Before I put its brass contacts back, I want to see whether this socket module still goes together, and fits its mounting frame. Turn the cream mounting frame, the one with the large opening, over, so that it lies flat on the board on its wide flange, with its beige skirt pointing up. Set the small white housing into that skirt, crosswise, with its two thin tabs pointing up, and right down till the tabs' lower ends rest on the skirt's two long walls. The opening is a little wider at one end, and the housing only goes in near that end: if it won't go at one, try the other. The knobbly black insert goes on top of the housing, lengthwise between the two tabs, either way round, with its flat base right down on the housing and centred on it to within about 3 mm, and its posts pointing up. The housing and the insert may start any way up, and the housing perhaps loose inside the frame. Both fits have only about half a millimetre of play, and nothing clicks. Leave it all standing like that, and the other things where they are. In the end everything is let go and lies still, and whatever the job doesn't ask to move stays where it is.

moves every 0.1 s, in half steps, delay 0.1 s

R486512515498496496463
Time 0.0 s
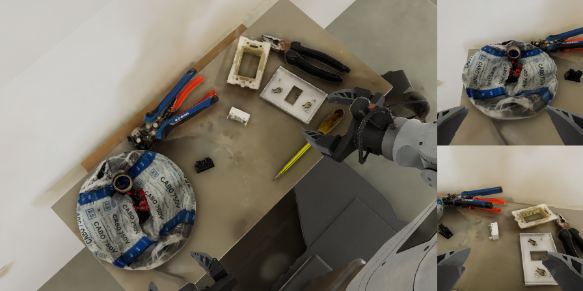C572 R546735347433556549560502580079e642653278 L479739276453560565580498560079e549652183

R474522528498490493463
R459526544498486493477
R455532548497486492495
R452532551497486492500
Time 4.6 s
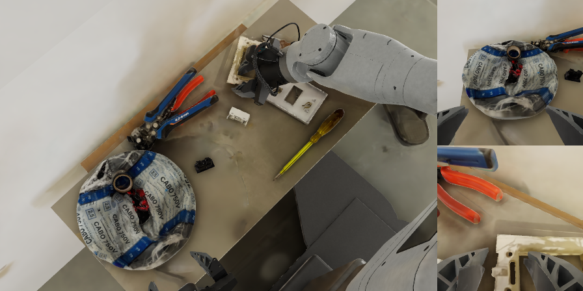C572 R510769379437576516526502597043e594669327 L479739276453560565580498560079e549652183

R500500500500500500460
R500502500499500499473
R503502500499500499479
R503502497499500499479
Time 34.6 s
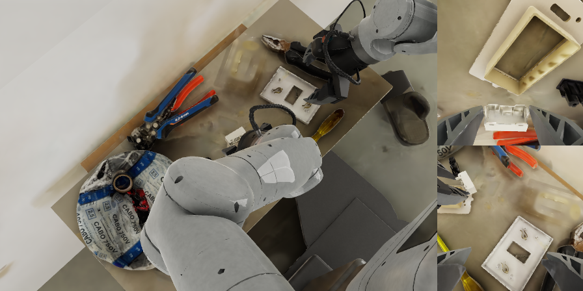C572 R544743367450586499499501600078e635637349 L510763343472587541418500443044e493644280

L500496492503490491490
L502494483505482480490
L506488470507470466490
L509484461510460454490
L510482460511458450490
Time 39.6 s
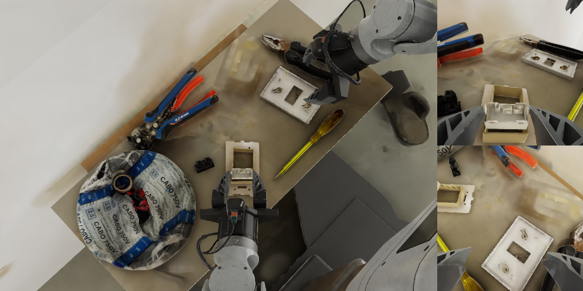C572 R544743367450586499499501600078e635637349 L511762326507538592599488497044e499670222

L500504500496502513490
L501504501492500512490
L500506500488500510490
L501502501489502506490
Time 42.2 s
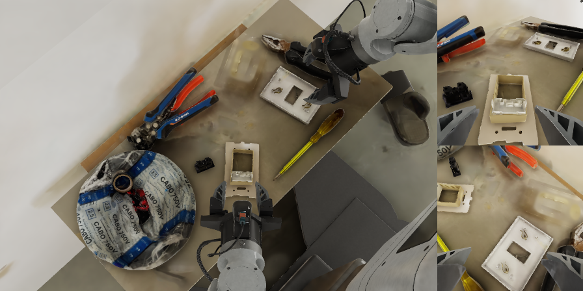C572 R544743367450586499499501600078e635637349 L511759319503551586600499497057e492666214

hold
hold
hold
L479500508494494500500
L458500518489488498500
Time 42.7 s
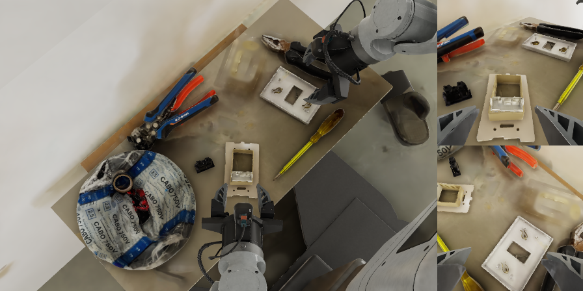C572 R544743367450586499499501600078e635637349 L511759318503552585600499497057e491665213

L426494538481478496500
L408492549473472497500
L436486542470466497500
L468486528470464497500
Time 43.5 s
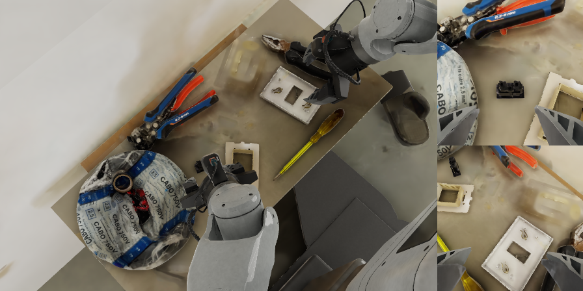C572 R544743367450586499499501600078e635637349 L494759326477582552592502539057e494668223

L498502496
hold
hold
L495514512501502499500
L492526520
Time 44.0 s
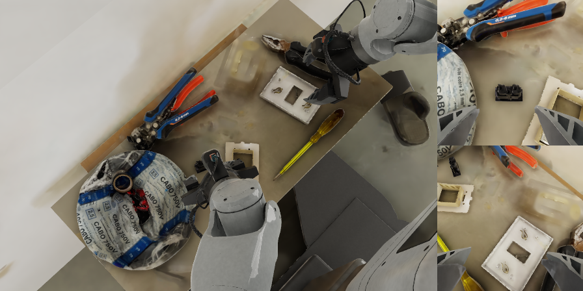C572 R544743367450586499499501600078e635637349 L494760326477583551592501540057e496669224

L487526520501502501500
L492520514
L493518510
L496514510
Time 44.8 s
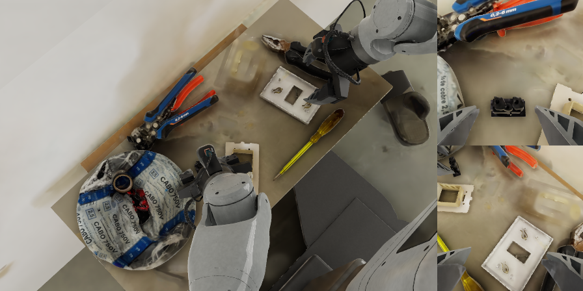C572 R544743367450586499499501600078e635637349 L492767331478582552592500539057e497670231

L497508506
L497508506
L497504506
L500500503
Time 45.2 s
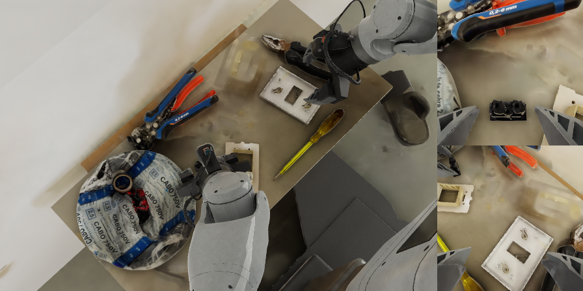C572 R544743367450586499499501600078e635637349 L491768332478582552592500539057e498670232

hold
hold
L500500500503500500460
L500500500503500500460
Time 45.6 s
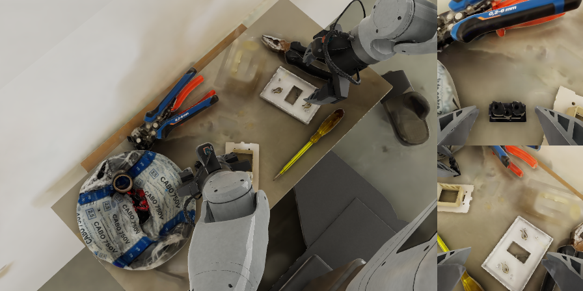C572 R544743367450586499499501600078e635637349 L491768333477582553592500539050e498670233

L500502497500500500460
L500502497499500501469
L500502497499500501469
L500502497500500500469
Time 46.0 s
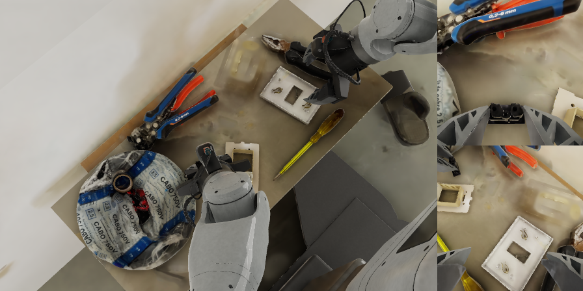C572 R544743367450586499499501600078e635637349 L491768333477581553592500539032e498670232

L501488499
L500474500
L499462504
L497460506
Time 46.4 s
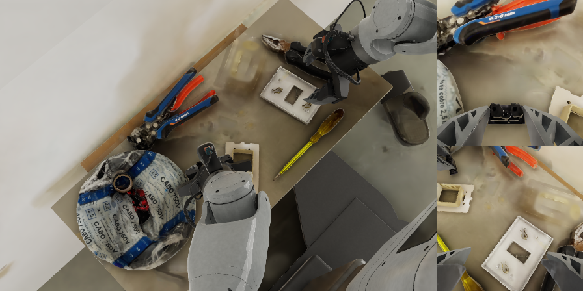C572 R544743367450586499499501600078e635637349 L492765332477582553592501538032e497670231

L499476504
L499490504
L497498500
L496496502
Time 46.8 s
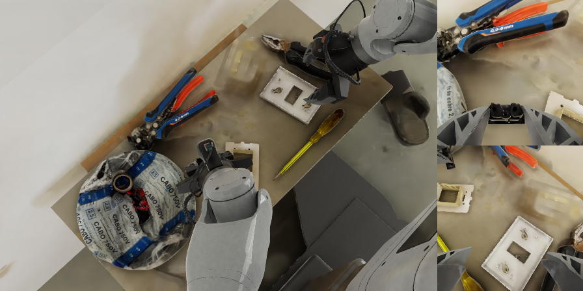C572 R544743367450586499499501600078e635637349 L492761332477582553592500539032e495669229

L496498502
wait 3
L513488495500510503490
L528474490499518507490
L556462484498534511490
L576456480498546514490
L583476476496550516490
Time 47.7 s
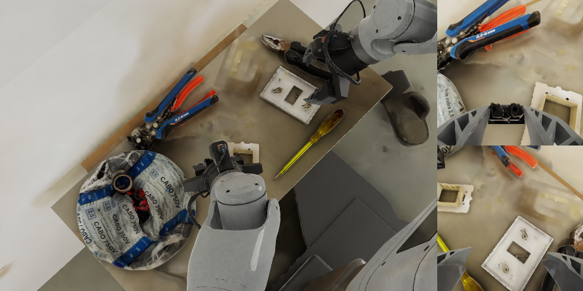C572 R544743367450586499499501600078e635637349 L498756330481581556597507522032e493668225

L585498476498550517490
L553522481499532510490
L522536491497512503490
L501524499
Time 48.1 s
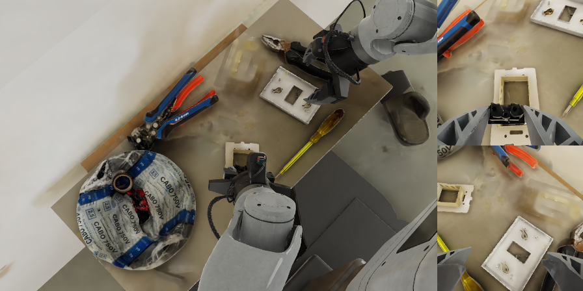C572 R544743367450586499499501600078e635637349 L511756326489580558599516495032e489666223

L504506501
hold
hold
L504500501
L504500501
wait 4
L500504500
L501508501501500499490
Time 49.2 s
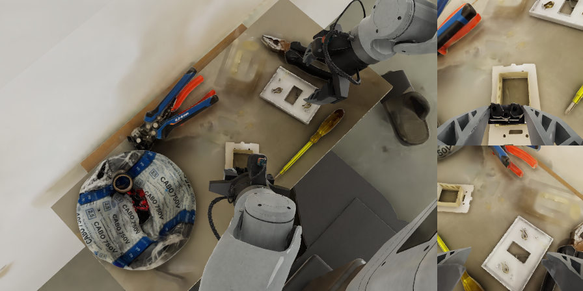C572 R544743367450586499499501600078e635637349 L511758326490581558598517495032e490667225

L500510500
L501510499
L504506498
L510504498
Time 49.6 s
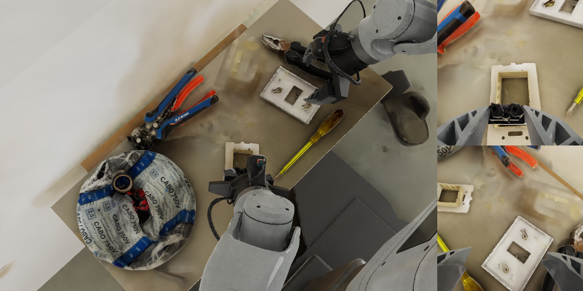C572 R544743367450586499499501600078e635637349 L511760326490580559599516495032e490667225

L508506497500498494490
L506506497500496492490
L500506497500496489490
L498506496499496486490
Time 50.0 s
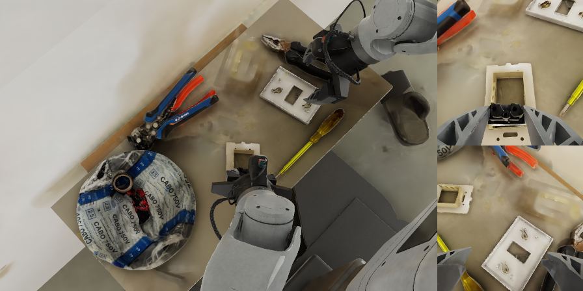C572 R544743367450586499499501600078e635637349 L513761326493581559599512496032e491667225

L493508496498498485490
L493506499498498485490
L489502500500498492490
L490500499
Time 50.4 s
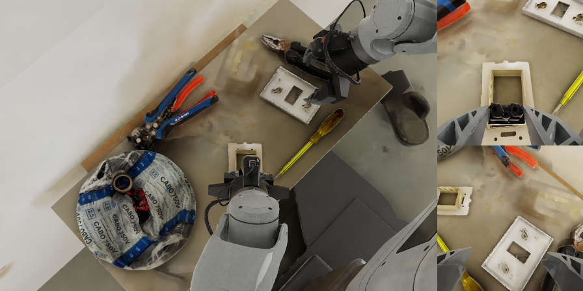C572 R544743367450586499499501600078e635637349 L514762326501581558600501496032e489666225

L494502497
L496500499
L496500499
hold
hold
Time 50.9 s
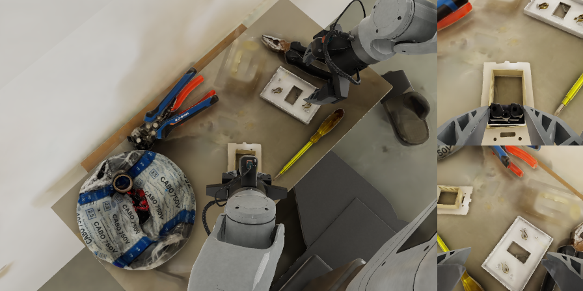C572 R544743367450586499499501600078e635637349 L513762326502581558600500497032e489666225

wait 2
L500500497
L500500494
L500504497
L501506499
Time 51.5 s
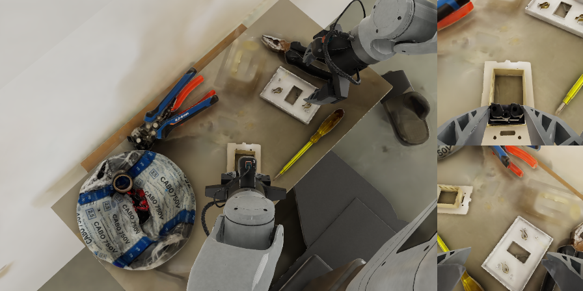C572 R544743367450586499499501600078e635637349 L512762325502581558600500497032e489666224

L503506500
L503506500
L504506498
L500500500
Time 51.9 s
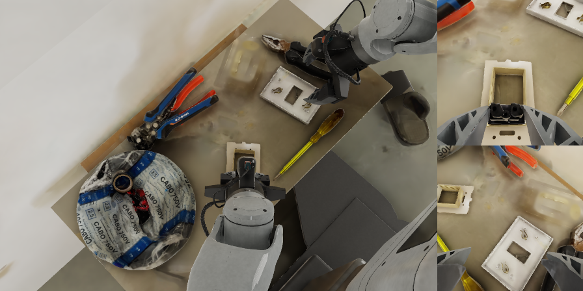C572 R544743367450586499499501600078e635637349 L512762326501581559600500497032e489666224

hold
hold
hold
hold
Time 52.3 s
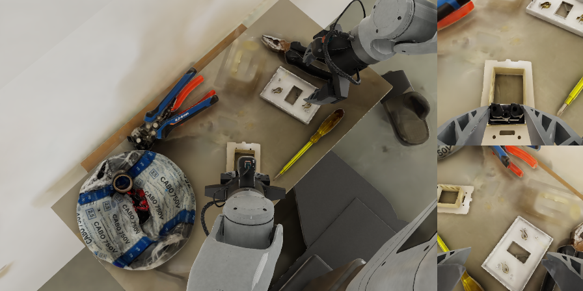C572 R544743367450586499499501600078e635637349 L512762326501581558600500497032e489666225

L500500500500500500514
L500500500500500500514
L500500500500500500512
hold
hold
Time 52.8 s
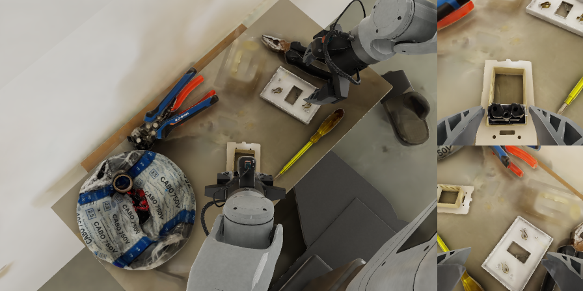C572 R544743367450586499499501600078e635637349 L512762326502581558600500497045e489666224

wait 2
L500490497
L501478493
L501464484
L501456476
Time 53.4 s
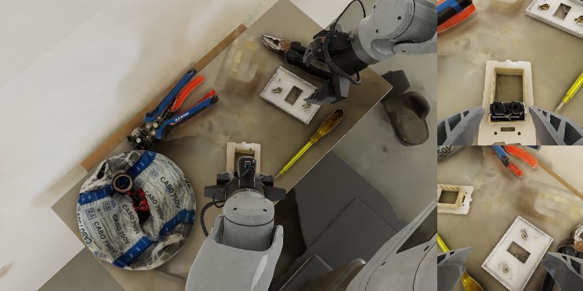C572 R544743367450586499499501600078e635637349 L512759324501581558600500497045e488665222

L500452470
L502450469
L502470483
L503490497
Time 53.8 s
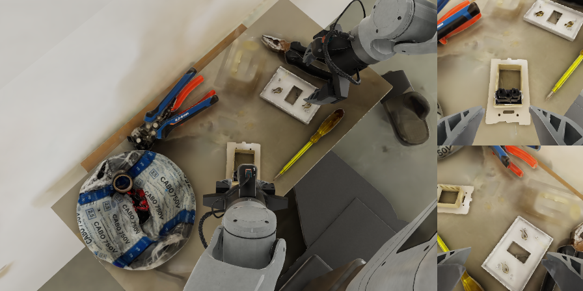C572 R544743367450586499499501600078e635637349 L512751318501581558600500497045e484662215

hold
hold
hold
hold
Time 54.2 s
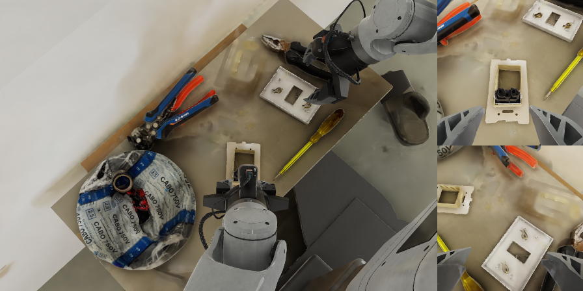C572 R544743367450586499499501600078e635637349 L512750318502581558600500497045e484661214

hold
hold
hold
hold
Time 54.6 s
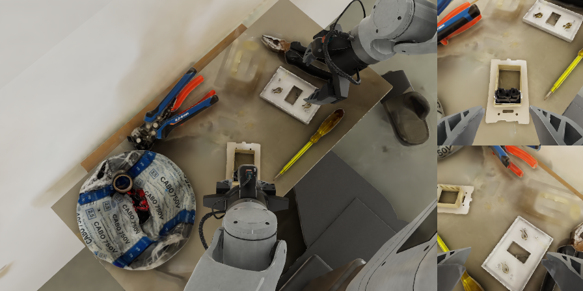C572 R544743367450586499499501600078e635637349 L512750318501581558600500497045e484661214

hold
hold
hold
hold
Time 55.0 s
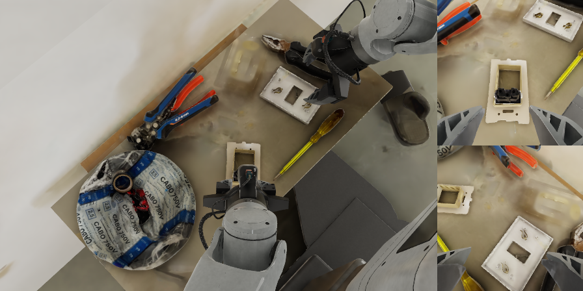C572 R544743367450586499499501600078e635637349 L512750318501581558600500497045e484661214

done
